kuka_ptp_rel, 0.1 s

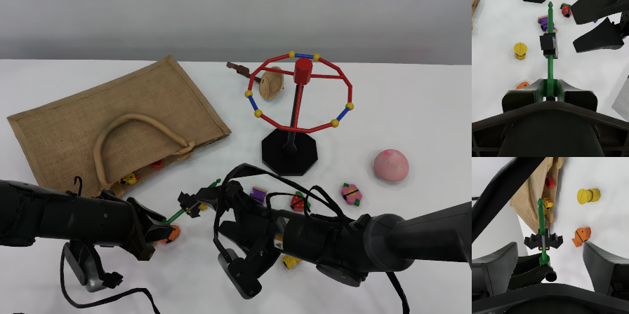R joints 41 113 -38 -19 -42 -79, 261 54 134, 43 77 -46, -27 -38 -89, 76. L joints -12 93 -27 -84 30 -69, 242 142 117, 24 -59 -77, -74 -63 25, 17. Camera 4 1 698, 54 4 -84, 3 -100 -2

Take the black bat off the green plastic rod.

R: PTP_REL {A1 0.26, A2 0.13, A3 -0.34, A4 0.52, A5 0.04, A6 -0.52}
R: GRIP(77.3)
L: GRIP(0.6)
